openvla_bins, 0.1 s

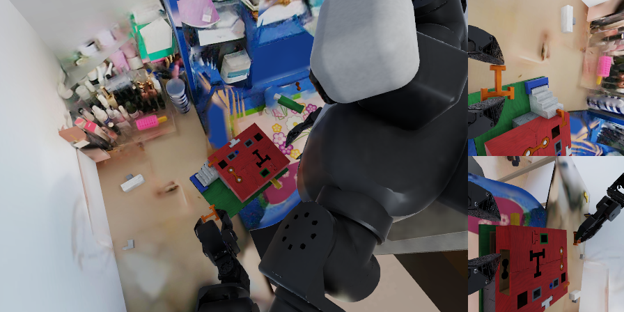R 191 -14 968, -67 69 28, -63 -73 27, 47. L -75 181 899, -30 -42 86, 87 -48 7, 48. Camera 1000, 0 -34 -94

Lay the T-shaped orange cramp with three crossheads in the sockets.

128 128 128 128 128 128 133 135 114 126 129 135 150 13
